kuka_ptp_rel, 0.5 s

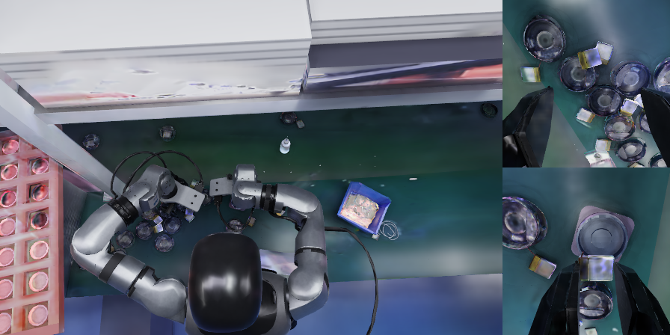R joints -82 -20 67 3 3 81 72, 273 -9 54, -3 8 -100, 100 -4 -4, 24. L joints -110 77 -106 -15 -24 16 -67, 254 159 102, -6 -12 -99, -91 41 1, 65. Camera 6 -29 1000, 36 -1 -93, -4 -100 0

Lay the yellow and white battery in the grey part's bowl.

R: PTP_REL {A1 -3.03, A2 4.57, A3 2.84, A4 5.14, A5 -0.11, A6 1.66, A7 0.85}
R: GRIP(17.8)
L: GRIP(66.1)
